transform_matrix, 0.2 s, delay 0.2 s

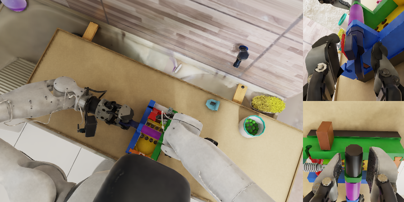R 268 -41 134, 0 0 -100, -100 -1 0, 34. L 275 125 125, -1 -100 0, -61 1 -79, 39. Camera 189 1 1060, 19 8 -98, 40 -91 0
right matrix: 0.011 -1.000 -0.002 0.268 -1.000 -0.011 -0.001 -0.041 0.001 0.002 -1.000 0.134; gripper: 0.034
left matrix: -0.794 -0.608 -0.007 0.275 0.005 0.005 -1.000 0.125 0.608 -0.794 -0.001 0.125; gripper: 0.039

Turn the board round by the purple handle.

right matrix: 0.011 -1.000 0.000 0.269 -1.000 -0.011 0.010 -0.039 -0.010 0.000 -1.000 0.137; gripper: 0.035
left matrix: -0.793 -0.609 -0.013 0.273 0.012 0.006 -1.000 0.125 0.609 -0.793 0.002 0.127; gripper: 0.044
